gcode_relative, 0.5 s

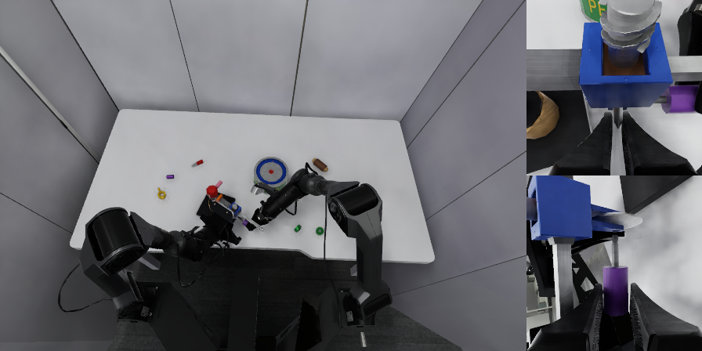R 226 1 59, -44 69 -58, 54 -32 -78, 20. L 243 70 45, 60 -37 -71, -56 -83 -4, 6. Camera -89 -22 936, 50 -1 -87, 2 -100 2

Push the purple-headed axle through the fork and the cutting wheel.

T1 G91 G1 X3.9 Y6.9 Z0.5 A0.0 B0.0 C0.0 S0.0
T2 G91 G1 X0.0 Y-0.1 Z-0.3 A0.2 B0.2 C-0.1 S0.0
